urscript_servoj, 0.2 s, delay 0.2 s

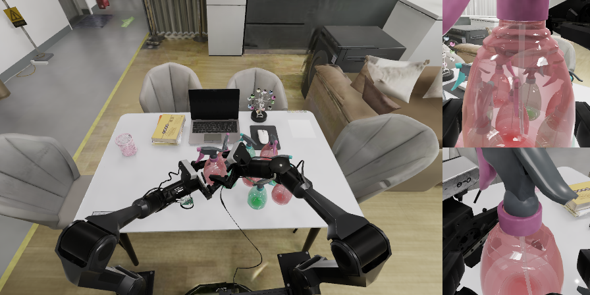R joints 22 80 -61 73 36 -82, 307 -16 280, 40 83 -40, 90 -44 -2, 89. L joints -27 94 -43 48 -50 -38, 313 4 237, 51 -86 -5, -86 -51 2, 82. Camera -115 0 864, 66 -3 -75, -5 -100 0
servoj([0.3823, 1.3966, -1.0641, 1.2710, 0.6267, -1.4393]) # right
rq_move(2) # right
servoj([-0.4779, 1.6335, -0.7475, 0.8327, -0.8677, -0.6552]) # left
rq_move(23) # left

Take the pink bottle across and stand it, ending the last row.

servoj([0.4446, 1.4509, -1.0935, 1.3069, 0.5461, -1.4770]) # right
rq_move(1) # right
rq_move(71) # left
